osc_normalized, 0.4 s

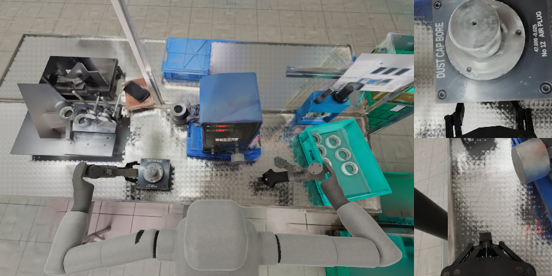R 272 -219 113, -4 85 -53, 95 -13 -28, 0. L 307 406 53, 19 -50 -85, -98 0 -22, 72. Camera 77 26 1145, 37 2 -93, 3 -100 -1

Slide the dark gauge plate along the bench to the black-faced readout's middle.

[0.000, 0.000, 0.000, 0.000, 0.000, 0.000, 1.00, -0.016, -0.321, 0.001, -0.107, -0.001, -0.024, -0.98]
